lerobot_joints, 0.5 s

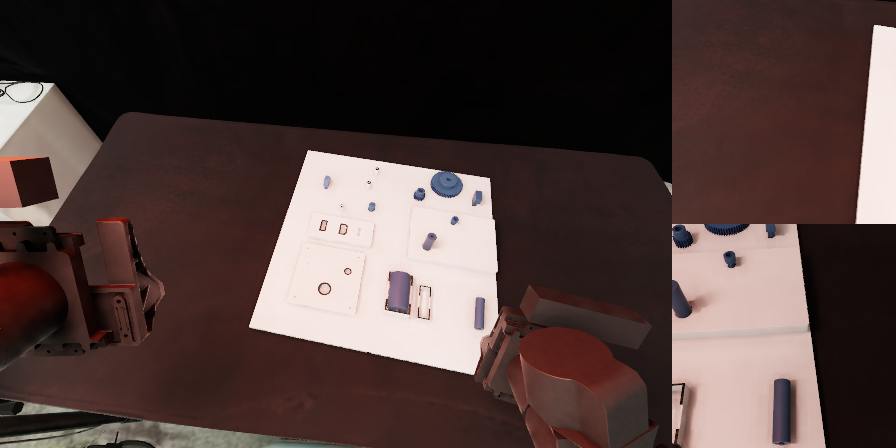R joints 24 74 38 -9 28 27, 316 -181 69, 76 -18 -63, -25 -97 -2, 32. L joints 0 72 70 -41 -1 -1, 335 252 213, 74 2 -67, 2 -100 0, 73. Camera 225 38 528, 53 0 -85, 1 -100 1
{"right_j1.pos": 23.8, "right_j2.pos": 74.3, "right_j3.pos": 38.1, "right_j4.pos": -9.3, "right_j5.pos": 28.0, "right_j6.pos": 26.7, "right_grip.pos": 43, "left_j1.pos": 0.1, "left_j2.pos": 71.6, "left_j3.pos": 70.3, "left_j4.pos": -40.7, "left_j5.pos": -1.1, "left_j6.pos": -1.0, "left_grip.pos": 99}

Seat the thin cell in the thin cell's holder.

{"right_j1.pos": 23.8, "right_j2.pos": 74.1, "right_j3.pos": 36.4, "right_j4.pos": -9.2, "right_j5.pos": 27.9, "right_j6.pos": 26.9, "right_grip.pos": 43, "left_j1.pos": 0.1, "left_j2.pos": 71.6, "left_j3.pos": 70.3, "left_j4.pos": -40.7, "left_j5.pos": -1.1, "left_j6.pos": -1.0, "left_grip.pos": 99}
